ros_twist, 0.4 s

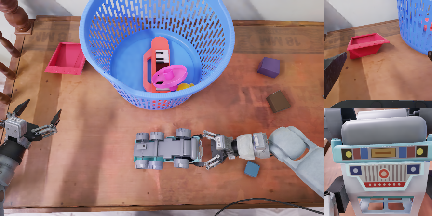R 288 -124 84, 1 91 -42, 100 -1 0, 78. L 419 323 169, 93 -27 -26, -29 -96 -4, 101. Camera 144 2 865, 35 -5 -93, -1 -100 5

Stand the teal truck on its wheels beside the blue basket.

right_twist: {linear: {x: 0.076, y: -0.099, z: 0.130}, angular: {x: -0.61, y: -0.38, z: 0.41}}
right_gripper: {position: 0.036}
left_twist: {linear: {x: 0.000, y: 0.000, z: 0.000}, angular: {x: 0.00, y: 0.00, z: 0.00}}
left_gripper: {position: 0.101}
